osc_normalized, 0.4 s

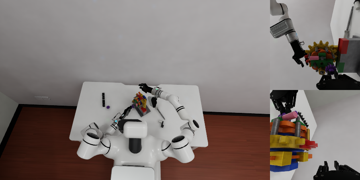R 526 -21 253, 55 73 -40, 32 26 91, 23. L 383 58 144, 81 -59 0, -2 -2 -100, 15. Camera -157 -18 1373, 50 3 -87, 4 -100 -2

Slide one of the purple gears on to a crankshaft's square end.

[0.000, 0.000, 0.000, 0.000, 0.000, 0.000, 0.25, 0.032, -0.043, -0.001, 0.000, 0.000, 0.000, 1.00]
